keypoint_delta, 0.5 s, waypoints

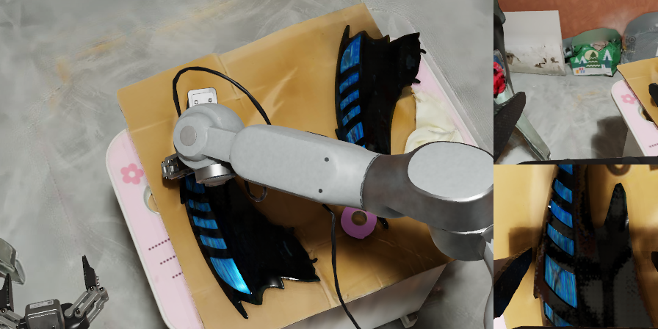R -68 1236 587, -3 96 27, 98 -2 20, 100. L -276 1053 356, -23 28 93, 97 -1 25, 100. Camera 1271, 0 90 43, 100 0 0

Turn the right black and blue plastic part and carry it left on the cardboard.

R515437504495500498503501499 L500500500496500499505500501
